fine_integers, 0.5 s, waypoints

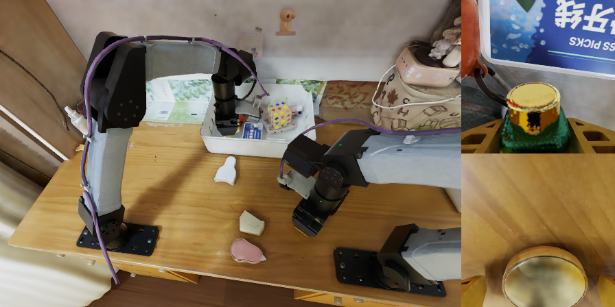R 110 -173 14, 0 -1 -100, 81 -58 0, 79. L 355 71 41, 1 -1 -100, -99 -13 -1, 39. Camera -103 -35 543, 57 14 -81, 13 -99 -8
11029,-17316,1400,27890,14343,-116,7917,35516,7149,4084,-23577,20710,-206,3881

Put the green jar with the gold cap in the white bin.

11040,-17304,1421,27891,14355,-91,7958,35569,7951,3381,-23488,20772,51,0
